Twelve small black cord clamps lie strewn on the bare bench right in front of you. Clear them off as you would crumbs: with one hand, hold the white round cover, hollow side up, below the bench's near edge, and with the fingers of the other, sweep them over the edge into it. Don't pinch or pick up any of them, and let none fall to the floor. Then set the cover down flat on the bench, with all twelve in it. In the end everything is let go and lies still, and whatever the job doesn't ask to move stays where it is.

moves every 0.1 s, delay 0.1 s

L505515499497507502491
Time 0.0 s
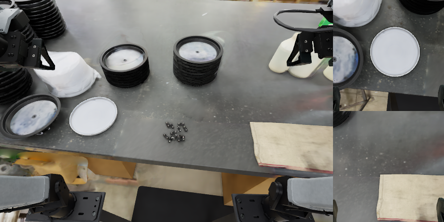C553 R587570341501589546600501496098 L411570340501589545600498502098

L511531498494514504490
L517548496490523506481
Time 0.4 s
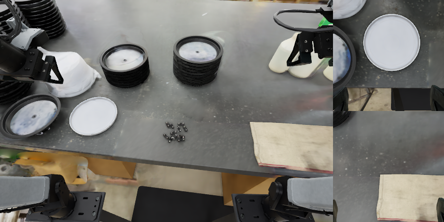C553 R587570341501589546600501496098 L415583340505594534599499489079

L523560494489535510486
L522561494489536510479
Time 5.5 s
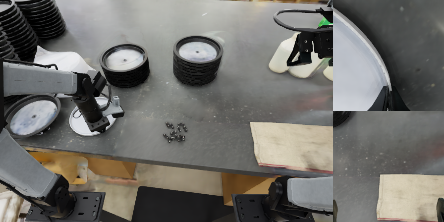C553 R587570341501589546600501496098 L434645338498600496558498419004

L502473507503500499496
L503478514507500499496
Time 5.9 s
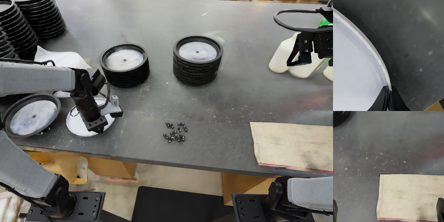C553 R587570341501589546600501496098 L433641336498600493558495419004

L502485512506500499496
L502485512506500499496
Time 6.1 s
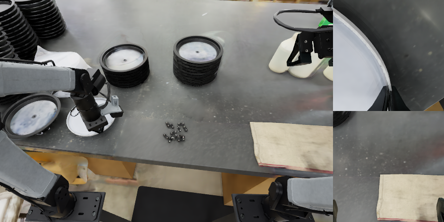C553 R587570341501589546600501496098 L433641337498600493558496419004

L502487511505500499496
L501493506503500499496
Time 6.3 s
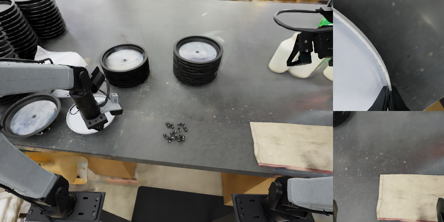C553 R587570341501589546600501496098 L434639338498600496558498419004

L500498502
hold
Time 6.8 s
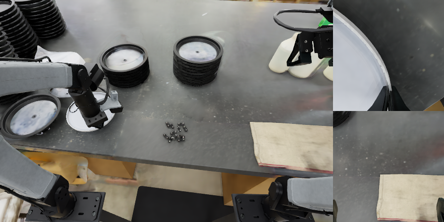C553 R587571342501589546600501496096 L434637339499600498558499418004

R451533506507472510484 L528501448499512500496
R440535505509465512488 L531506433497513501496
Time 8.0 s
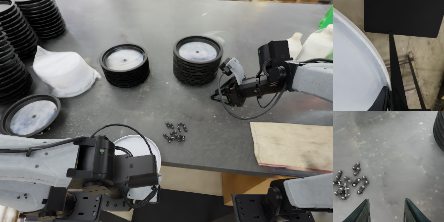C553 R536612352428563530550517585032 L471635278498600500498500400004

R437536495510459516483 L538506440501506501496
R438534497512460517488 L539510442501506501496
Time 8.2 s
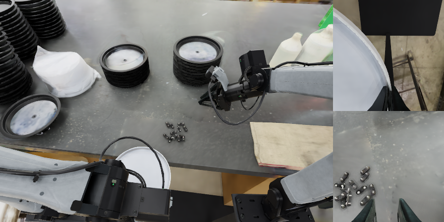C553 R526621352420558516531518593020 L478635267498600500491499400004

R439528504515461518488 L531530462501503501496
R440525505517462519493 L525547482
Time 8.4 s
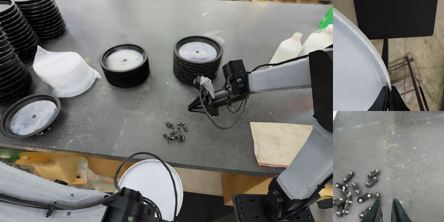C553 R517630351415552500511518598009 L485637257499600499484499401004

R458523504514472516493 L515558497502497504496
R474523501512482513500 L510563502503497505496
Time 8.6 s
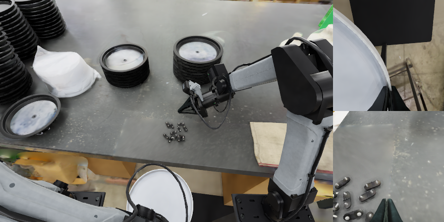C553 R508636353413547487492513599001 L491644253502600498484499401004

R488516500508490510500 L506564507503498506496
R492511502506494508500 L504563513503498506496
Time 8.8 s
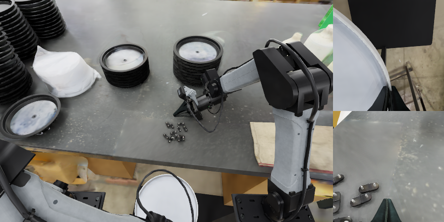C553 R505641352412544482484509598000 L495653252503600498484499401004

R493503502504496506500 L501544530503498506496
R493498502503497505500 L499524543503499506496
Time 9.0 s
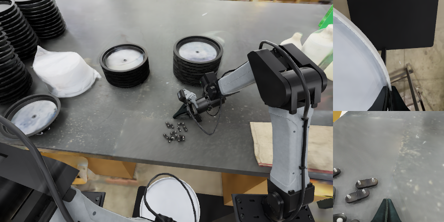C553 R505644352412543481482506598000 L497661253501600499485499401004

R493495502502497505500 L501506549502500503496
R494495502502497505500 L501499548502502503496
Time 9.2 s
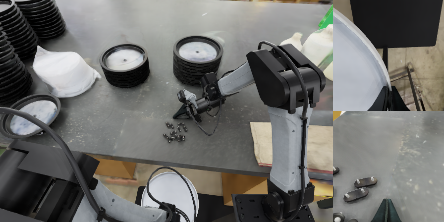C553 R505644352412543481482506598000 L498663260500600499488499401004

R494495502502497505500 L500495542501503502496
R494496501501497504500 L502491537501504501496
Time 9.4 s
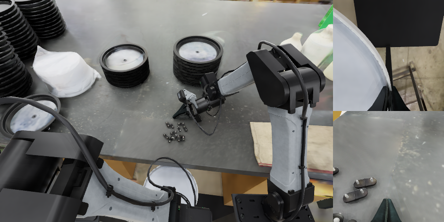C553 R504644353411542481481505598000 L499663267498600499489499401004

R495497500501498503500 L503492523501504500496
R497498499 L503494512501504499496
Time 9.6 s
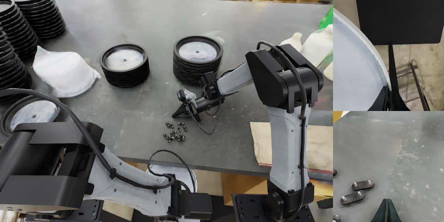C553 R503644353411541480480503598000 L499662273497600499489499401004

L501498505
L500499505
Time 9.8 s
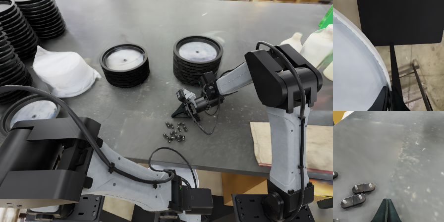C553 R503643353410540479479503598000 L499661274497600499486499401004

L499499505
L499499505
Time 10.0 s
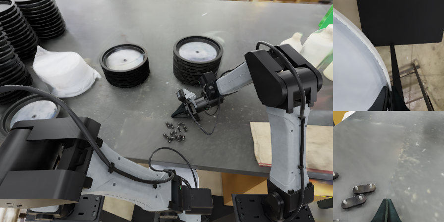C553 R503643353410539479479503598000 L499661274497600499485499401004

L499499504
L499500503
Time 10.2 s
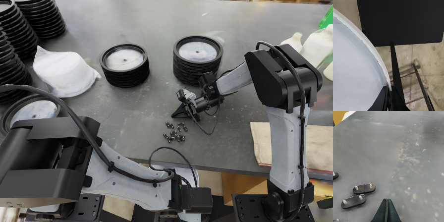C553 R503643353410539479479503598000 L499661274498600499485499401004

L499501502
hold
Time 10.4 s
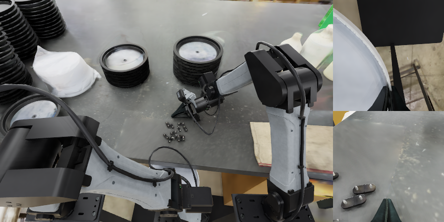C553 R503643353410539479479503598000 L500661274498600499485499401004

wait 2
R500503499 L502501504
R500505497 L506501507
R499506486 L506501506
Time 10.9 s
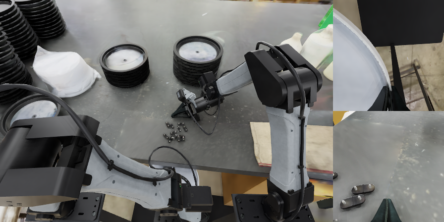C553 R503643353410539480479502598000 L500661275498600499486499401004

R497506474 L505502503
R497504461495500498500 L500504500
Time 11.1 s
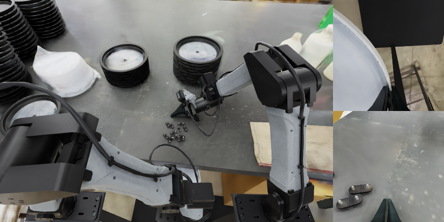C553 R502644352410538480478499598000 L501660276499600499486499401004

R497498458496501497500 L499504500
R498498457495502497500 L499504500
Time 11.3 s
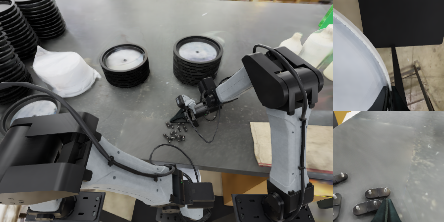C553 R501645346410537479477499597000 L501660276499600499486499401004

R498499458495502496500 L499504500
R499499459495503496500 L500504500
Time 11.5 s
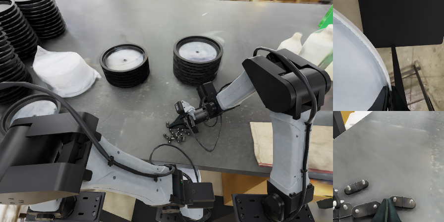C553 R500645339410537479476498597000 L501660276499600499486499401004

R499499459495503496500 L499504500
R499498460495503496500 L499504500
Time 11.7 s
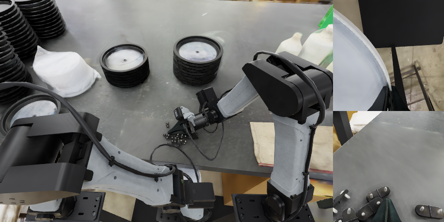C553 R499645333410537478476498597000 L501660276499600499486499401004

R499498462495504496500 L499503500
R500498467496504496500
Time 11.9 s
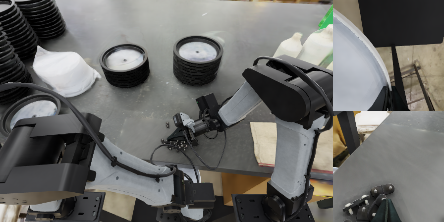C553 R499645326410537478476499597000 L501661276498600499486499401004

R501499473495504496500
R501499477496504497500
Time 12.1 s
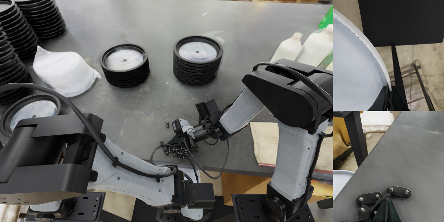C553 R498645320410538478476500597000 L501661276498600499486499401004

R500498477497504497500
R501498475497503497500
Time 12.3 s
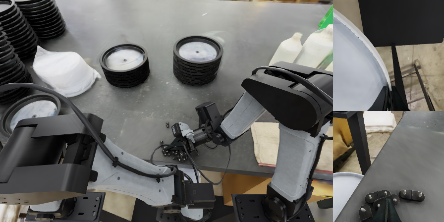C553 R497645317410538478476500597000 L501661276498600500486499401004

R501499475497503497500
R501499478498504497500
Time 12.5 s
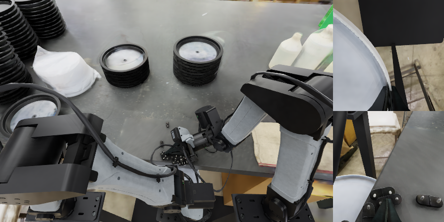C553 R497645312410538477476501597000 L501661276498600500486499401004

R500499478497504497500
R500498478498504497500
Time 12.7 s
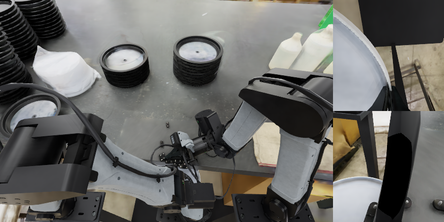C553 R497645308410538477475501597000 L501661276497600500486499401004

R501498479498504497500
R502482486498505498500
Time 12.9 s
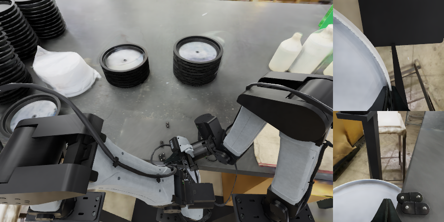C553 R496645304411538476475501597000 L501661276497600500486499401004

R502467494498505498500
R499462520500505499500
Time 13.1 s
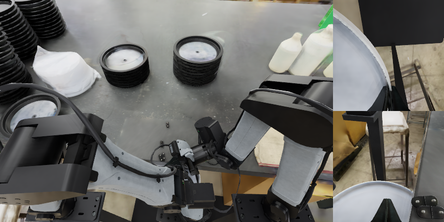C553 R496642301411539476475504597000 L501661276497600500486499401004

R497467541502504500500
R494478564504503502500
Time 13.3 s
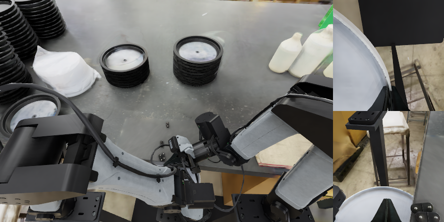C553 R496637303412541476477508597000 L501661276497600500486499401004

R493483573506501505500
R494491574506499505500 L494500501
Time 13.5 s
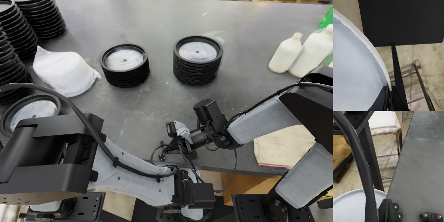C553 R495634314412542479481508598000 L501661276497600500486499401004

R496495571505497503500 L488500501
R496494571506497504500 L480500502
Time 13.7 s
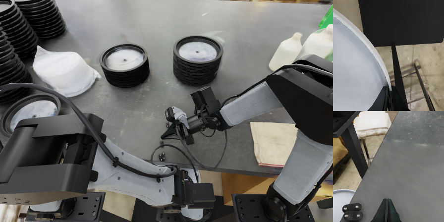C553 R494635327412542479481509598000 L501661276497600500485499401004

R495492573508497505500 L475499503
R496501560507498504500 L478495504
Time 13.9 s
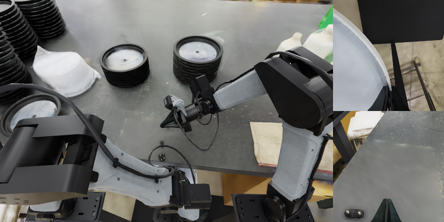C553 R492634339412541479481509598000 L497662276495600499485499401004

R498510547506498504500 L481494504
R500518524504498502500 L487495504
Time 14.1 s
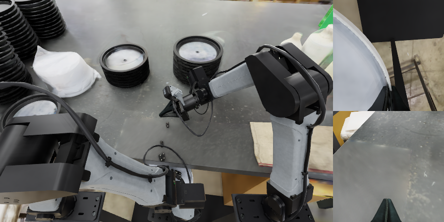C553 R491635349411540479480506598000 L494662277495600499485499401004

R502523508 L492496503
R503519501 L496496502
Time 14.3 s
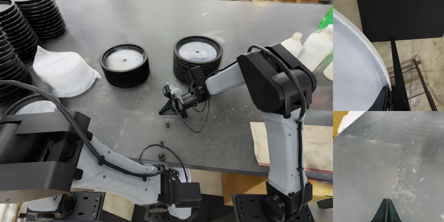C553 R490639353411540479479504598000 L492662277495600499485499401004

R503516501 L496496502
R504511499 L496496502
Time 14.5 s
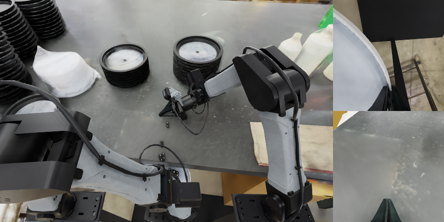C553 R490642353411540479478503598000 L492662277495600499485499401004

R504506499 L496497502
R504502499 L497497502
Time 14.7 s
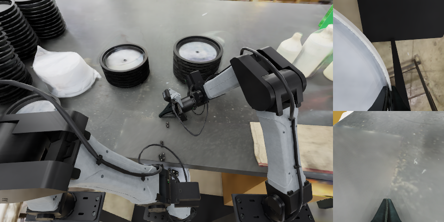C553 R490644353411540479478502598000 L492661277496600499485499401004

R504502499 L498499501
R504502499
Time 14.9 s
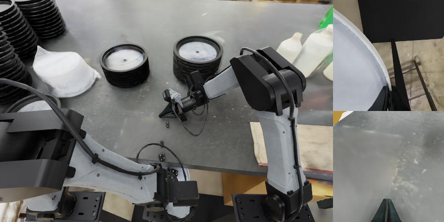C553 R490644353411540479478502598000 L491661277497600499485499401004

R504502499
R504502499
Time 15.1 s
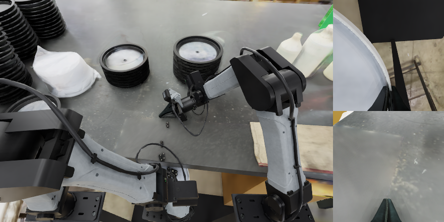C553 R490644353411540479478502597000 L491661277497600499485499401004

R504502499
R503502499
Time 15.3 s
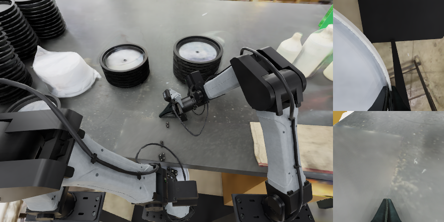C553 R491644353411540479478502598000 L491661277497600499485499401004

R502501499
hold
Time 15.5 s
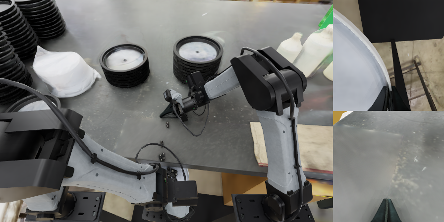C553 R491644353411540479478503598000 L491661277497600499485499401004

hold
hold
